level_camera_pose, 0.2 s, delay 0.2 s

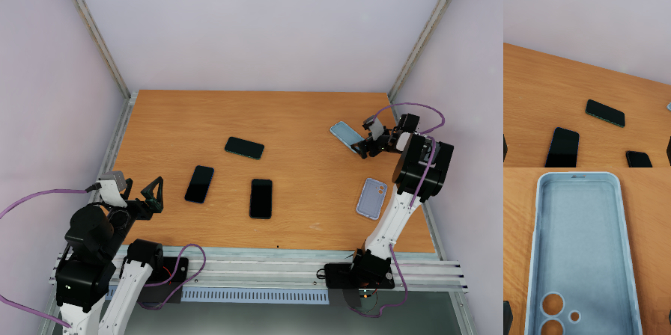R 422 894 678, -39 68 62, 82 -4 57, 92. L -264 621 346, 22 18 96, 93 -35 -15, 92. Camera 928, 0 85 53, 100 0 0
R605723419461568562582496557092 L434655336522518596593465485092

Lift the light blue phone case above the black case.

R604727419454564562581500559092
